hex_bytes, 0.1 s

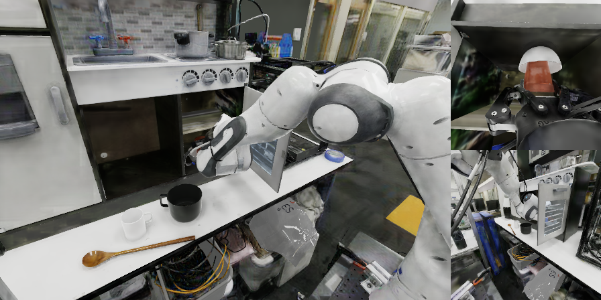R -83 448 856, -42 55 72, -86 2 -52, 72. Camera 540, 2 49 87, 100 -4 0

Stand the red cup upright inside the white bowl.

8198008197FF80A802A03
